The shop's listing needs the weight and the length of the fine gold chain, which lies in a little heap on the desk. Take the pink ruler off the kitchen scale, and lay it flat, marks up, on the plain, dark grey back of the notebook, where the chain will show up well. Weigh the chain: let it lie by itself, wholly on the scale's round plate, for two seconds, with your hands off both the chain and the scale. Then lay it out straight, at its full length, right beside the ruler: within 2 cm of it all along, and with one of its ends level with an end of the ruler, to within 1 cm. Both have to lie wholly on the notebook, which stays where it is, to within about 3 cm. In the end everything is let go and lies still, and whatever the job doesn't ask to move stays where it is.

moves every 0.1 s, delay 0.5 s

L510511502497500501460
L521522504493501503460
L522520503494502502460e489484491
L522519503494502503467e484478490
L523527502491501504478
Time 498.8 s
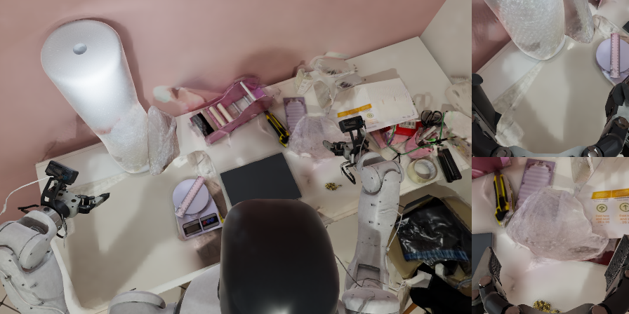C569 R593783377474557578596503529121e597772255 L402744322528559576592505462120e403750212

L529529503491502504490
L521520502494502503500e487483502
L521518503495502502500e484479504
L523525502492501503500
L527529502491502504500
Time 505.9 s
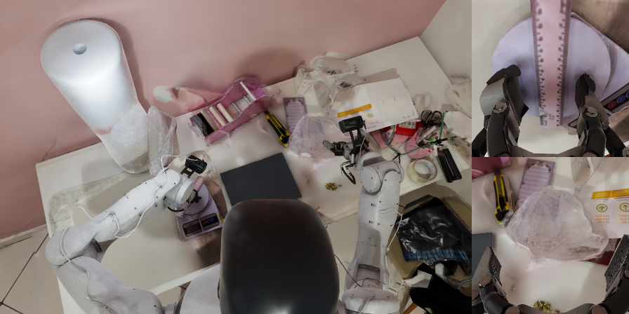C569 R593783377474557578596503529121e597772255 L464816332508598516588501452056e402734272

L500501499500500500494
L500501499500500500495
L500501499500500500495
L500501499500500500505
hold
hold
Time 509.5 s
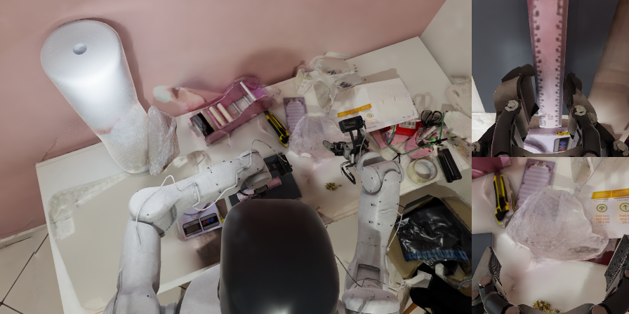C569 R593783377474557578596503529121e597772255 L529812337516598507540500408029e451732297

L504507502
L504505502
L504503501
L503503501
L503504502
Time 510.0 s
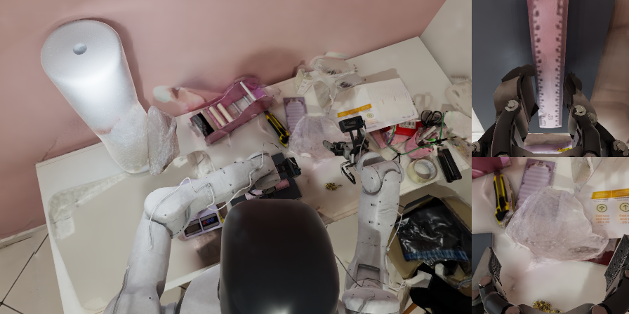C569 R593783377474557578596503529121e597772255 L534817338516598507536500407029e459732297

L503504502
L503502501
L502499501
L502498502
L502498502
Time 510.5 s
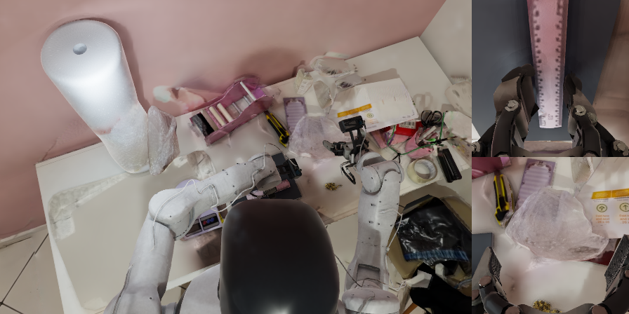C569 R593783377474557578596503529121e597772255 L535820339516598507536500407029e461733296

L502498502
L502498502
L501498502
L501498501
hold
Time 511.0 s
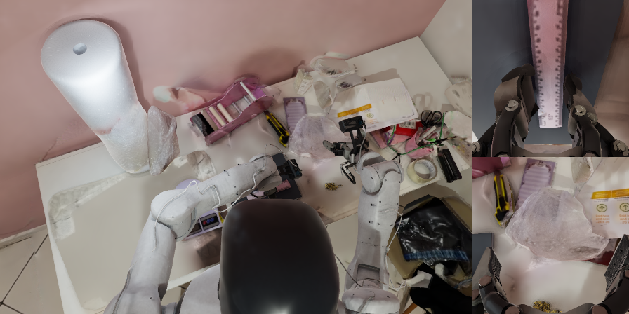C569 R593783377474557578596503529121e597772255 L536820339516598507537500407029e462733296

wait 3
L499502502
L498503503
L498504502
L500504499
L500505498
L500505497
L500505498
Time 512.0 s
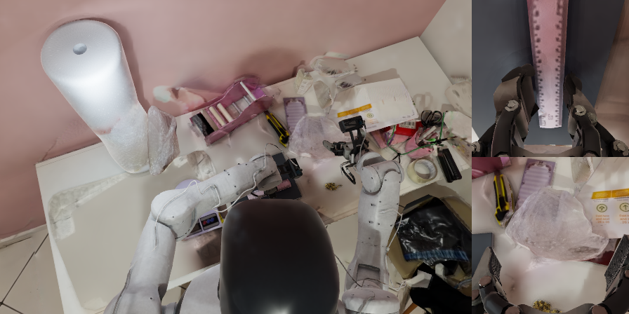C569 R593783377474557578596503529121e597772255 L536820340517598507537501407029e462733296

L500505498
L500505498
L500500500
hold
L500499499
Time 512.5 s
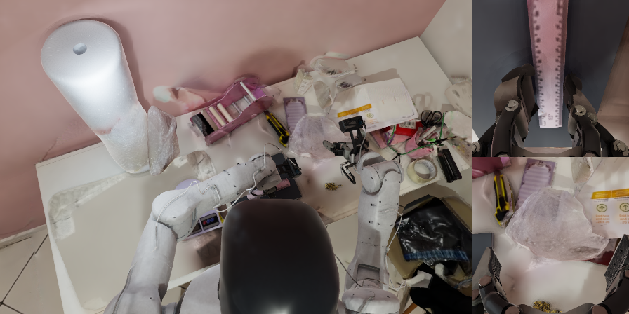C569 R593783377474557578596503529121e597772255 L536821340517598507537501407029e463733296

L500500499
hold
hold
hold
R502505493498493497460 L500500499500500500517
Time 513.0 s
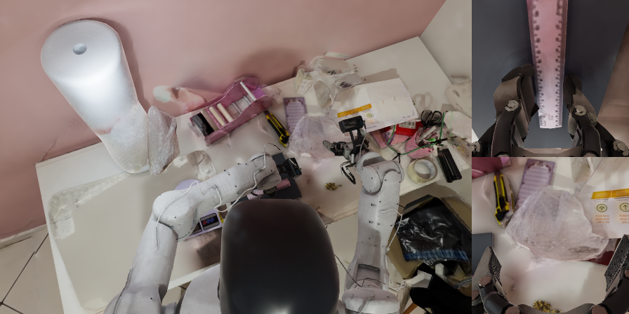C569 R593783377474557578596503529121e598771255 L536821340517598507537501407029e463733296

R504511486496486493460 L500500499500500500517
R509514484494485491460 L498485499500500500512
R508515484494486492460 L495471499
R505509490497491495463 L498474502
R504507492497492496477 L492476500501499499500
R503509490496490495492 L484473496
R506509489496490494500e524487497 L480468497501498499500
R505509489496490494500e527484496 L476474494501497498500
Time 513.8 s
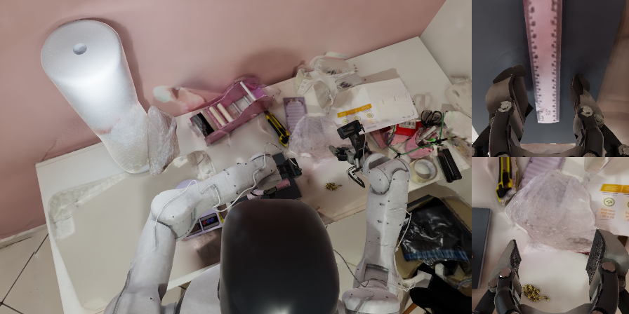C569 R594787371465564568587496549064e604769255 L535816339516598507537500407045e460732297

R506511488496489493500 L471480491501496498500
R505511488496489494500 L467484491501496499500
R503505494498494497500 L481489494
R504505494498494497500e520484498 L480490494501498499500
R503508491497491495500e525479498 L474487492501497498500e468487496
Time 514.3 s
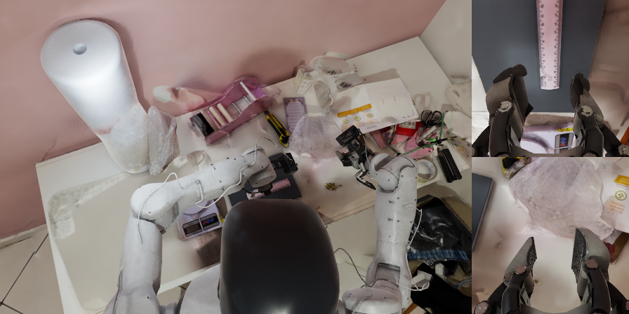C569 R596791366460571558577492563041e611765254 L528803337518598508539501408045e448727299

R508511487495489493500 L465485492501496498500e461484493
R503506492497493496500 L478491496
R504505494498494496500 L479492493501498500500
R504508491497491495500e516481501 L474490490501497499500
R505510489496490494500e519477502 L465487491501495499500
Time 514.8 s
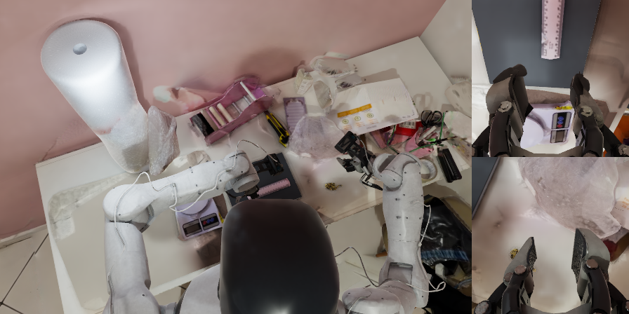C569 R598795362458576549566489574041e619759254 L515797333520598510545500411045e432725297

R506507492497494495500 L479491495501497499500
R503506494498493497500 L480492494501498499500
R503508492497491496500e514478505 L473490491501497498500e472487484
R506510490496490494500e521464508 L465489490501495498500e466485479
R507506493497494495500 L478493494501497500500
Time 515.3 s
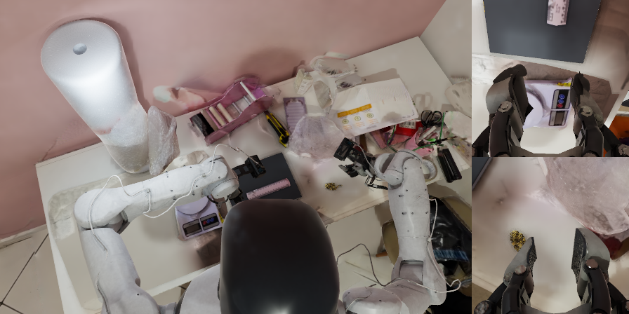C569 R599799357457582538552488584041e626751256 L501792329520597513550501413045e417720292

R507507494497493495500 L479494493501497500500
R503509493497491495500 L472493490501497499500
R507511491496489493500 L464491489501496498500
R506506495498493496500 L479495492
R508506496498494495500 L479496492501497499500
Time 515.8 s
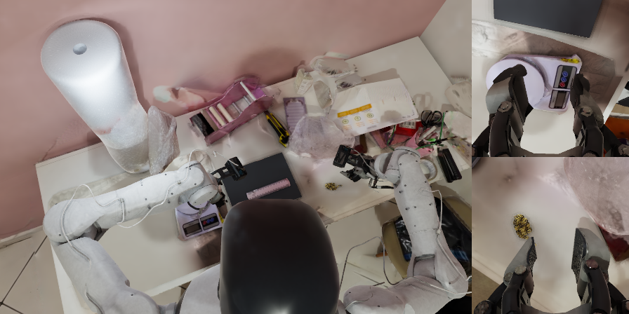C569 R601802353459587528540489591041e633740259 L490788325521596515554501416045e404715283

R506509494497491494500 L473494489501497499500
R505511493496489494500 L464493488501496499500
R506505497498494496500 L479496492500497499500
R504505498498494495500 L479496492500497499500
R502510496497491495500 L473494489501497498500
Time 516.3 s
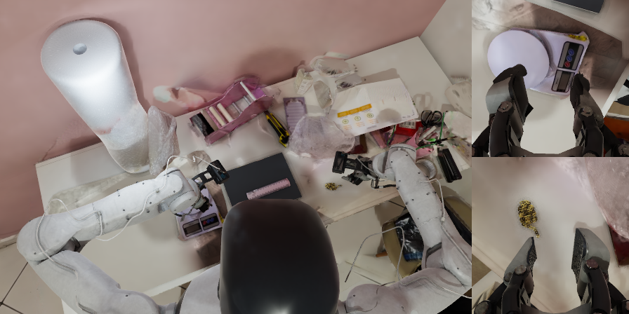C569 R601806351461590519526491596041e636728264 L478785320523596518558502419045e394712273

R502512495497488494500 L464494488501495499500
R504506498498493496500 L478496492500497499500
R502507498498494496500 L479496492501497499500
R502511497497491495500 L472494490501497499500
R501514496496489494500 L464494487501496499500
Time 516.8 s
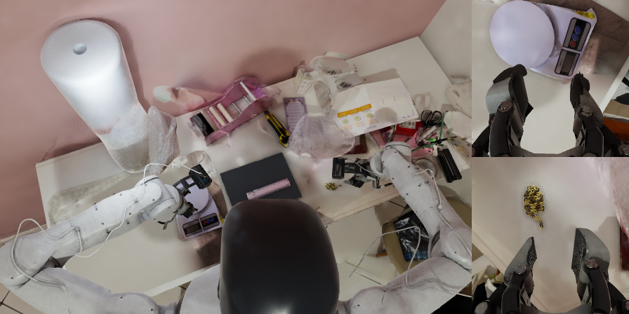C569 R602811347466594508510495599041e634719271 L464782315523595520562501422045e387708259

R503508498498493496500 L479496492501497499500
R502503499 L478496492500497499500
R501500500e495490507 L473495490500497499500
Re494487508 L463494489501495499500
R502499500 L479496492501497499500
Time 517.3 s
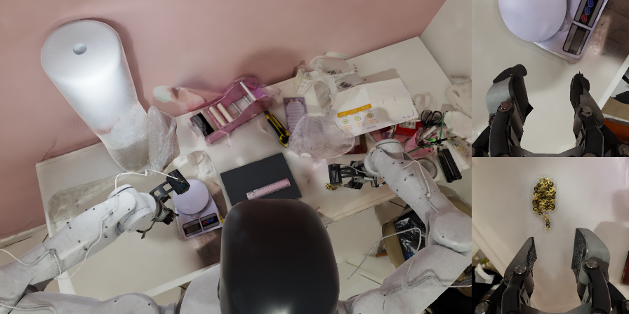C569 R604817346474596499494499600041e630714278 L450779310524594523567501425045e382702242

L478496491500496499500
R499499502 L476495489500497499500
Re494488508 L470495490501496500500e506482472
Re492487510 L477496493501497499500e506483479
R502499501 L480498492500497500500
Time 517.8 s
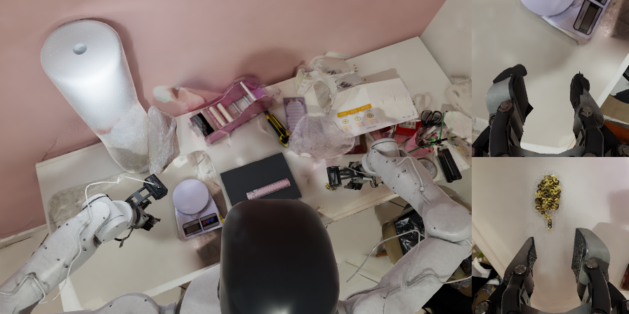C569 R604818345475597498491500600041e627711282 L437777306524594526571501429045e381697226

R500499501 L484498494
L487498495500498500500
Re493489508 L490499497
Re491488509 L492500497
R503500499 L494500497500499499500
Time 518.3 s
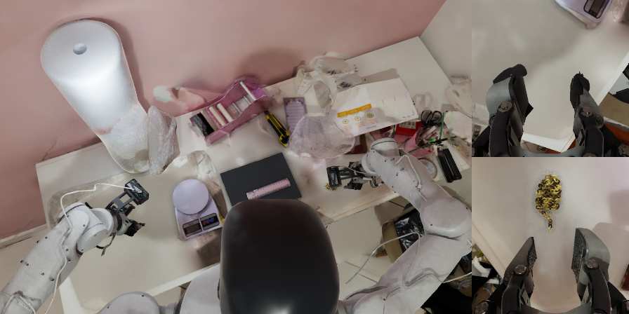C569 R604817345475597498491500600041e626708284 L427774302525593528574501433045e383692216

L494500497
L494499497
Re492491508 L494499497
Re490489509 L494499498500498500500
R502499500 L496500499
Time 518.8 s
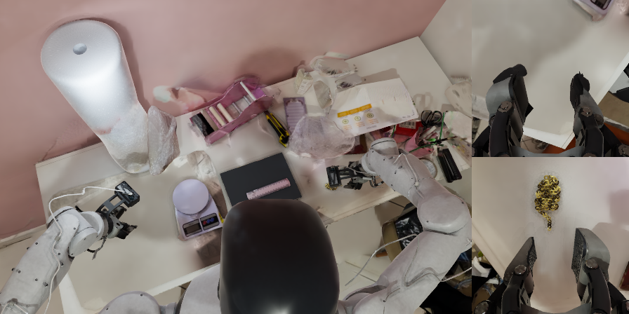C569 R604817346475597498491499600041e624705286 L422774300525593528575500434045e385690211

hold
hold
hold
hold
hold
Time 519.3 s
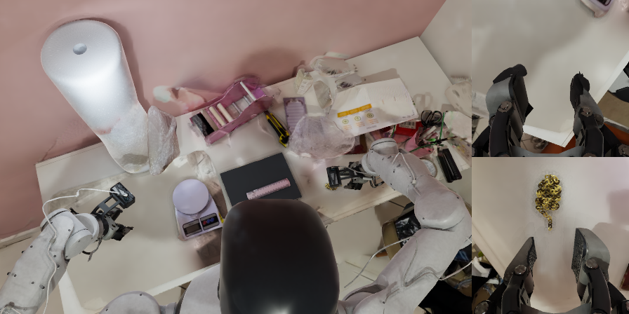C569 R604817345475597498491500600041e622703287 L420773299524593528576500435045e385689210

hold
hold
hold
R499503499500501500477
R498505498500502500477
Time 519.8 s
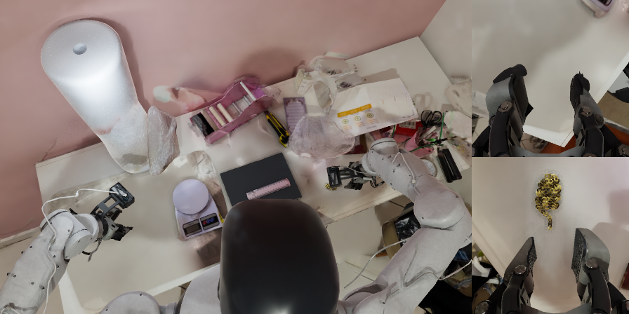C569 R604817345475597498491499600041e622703288 L420773299524593529576500435045e385689209

R498505497499501500485
R498505497499501500500e494497505
R498506498500502500500e494497505
R500504498
R500504497499501499500
